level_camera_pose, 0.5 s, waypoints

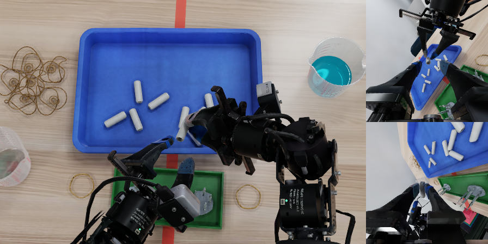R 14 763 255, -74 57 36, 36 79 -51, 12. L -5 745 207, 52 21 83, 57 64 -52, 41. Camera 900, 0 95 32, 100 0 0
R503691314426557536536579449012 L499686302552521583557564448041

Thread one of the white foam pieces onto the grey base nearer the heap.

R503691313426557536536579450008 L499686302552521583557564448040
